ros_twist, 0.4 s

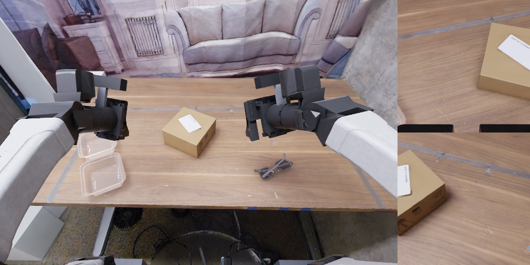R 346 -145 200, 72 24 -65, 32 -95 0, 74. L 339 240 196, 73 -20 -66, -26 -96 1, 0. Camera -62 24 622, 69 1 -72, 1 -100 -1

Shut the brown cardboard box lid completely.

right_twist: {linear: {x: 0.001, y: -0.001, z: 0.000}, angular: {x: 0.00, y: 0.00, z: 0.00}}
right_gripper: {position: 0.074}
left_twist: {linear: {x: 0.000, y: 0.000, z: 0.000}, angular: {x: 0.00, y: 0.00, z: 0.00}}
left_gripper: {position: 0.000}
